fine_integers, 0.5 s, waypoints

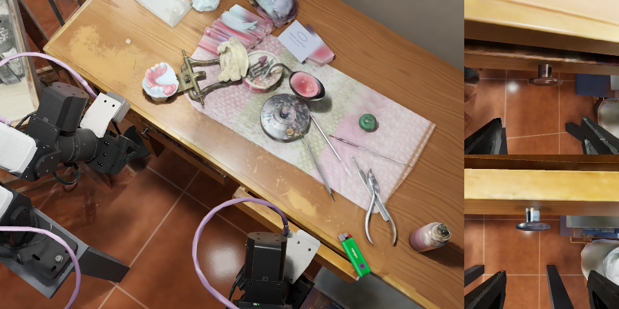R 194 -165 -31, 43 -2 -90, 1 -100 3, 59. L 222 204 -37, 51 -25 -82, 2 -95 30, 59. Camera 92 -133 887, 24 16 -96, 56 -83 0
19444,-16523,-3102,30403,239,6950,5948,22247,20425,-3736,27473,1502,7563,5946

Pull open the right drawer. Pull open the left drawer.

22223,-15901,-4186,30063,-114,8969,5836,24593,20009,-4260,26945,1479,9030,5824
